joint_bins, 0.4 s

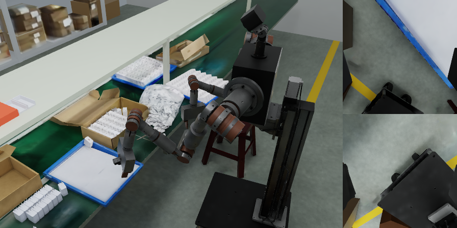R joints -84 95 75 -108 -2 115 75, 424 -170 84, 0 1 -100, -74 -67 -1, 72. L joints -114 -107 73 -118 25 120 -26, 572 455 209, 24 2 -97, 64 -75 15, 72. Torso joints 581. Base. Camera -49 1401 1286, 30 -77 -56, -93 -37 0

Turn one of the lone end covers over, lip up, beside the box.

128 128 128 128 128 128 128 255 128 128 128 128 128 128 128 255 128 143 134 128
